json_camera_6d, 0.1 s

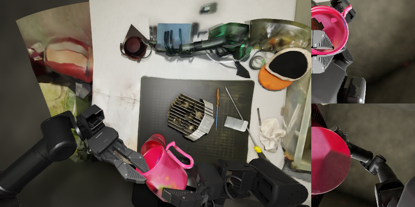R 0 201 405, -99 -11 -2, 0 25 -97, 108. L -30 183 369, 81 47 -37, -59 57 -57, 10. Camera 713, -12 3 -99
{"right": {"position": [0.000, 0.201, 0.405], "rotation": [-0.112, 0.961, 0.252, -0.004, 0.253, -0.967], "gripper": 0.108}, "left": {"position": [-0.030, 0.183, 0.369], "rotation": [0.055, -0.675, -0.736, -0.590, 0.572, -0.569], "gripper": 0.010}}

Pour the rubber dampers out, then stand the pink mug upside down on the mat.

{"right": {"position": [-0.001, 0.200, 0.405], "rotation": [-0.112, 0.961, 0.252, -0.004, 0.253, -0.967], "gripper": 0.108}, "left": {"position": [-0.030, 0.183, 0.369], "rotation": [0.056, -0.676, -0.735, -0.589, 0.572, -0.571], "gripper": 0.000}}
